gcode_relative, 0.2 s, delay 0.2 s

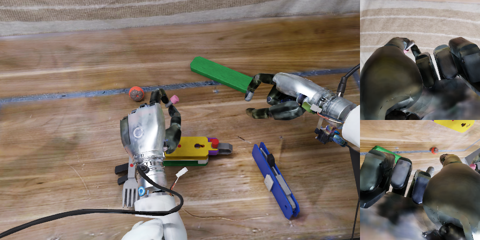R 517 -182 201, 18 74 -65, -98 22 -3, 21, tips -9 -143 243, -8 -171 243, 5 -144 145, 30 -140 147, 46 -147 132. L 542 -14 206, 77 -38 -51, 63 58 52, 6, tips -41 156 228, -41 172 227, -22 150 141, 1 149 140, 15 160 128. Camera 29 42 881, 57 -9 -82, -15 -99 0

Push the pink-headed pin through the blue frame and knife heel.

T1 G91 G1 X-4.1 Y20.2 Z8.7 A7.4 B1.9 C-3.1 S26.7
T1 M100 (index) -0.2 -0.9 0.4
T2 G91 G1 X-1.6 Y1.3 Z-2.0 A-0.1 B0.3 C0.3 S0.0
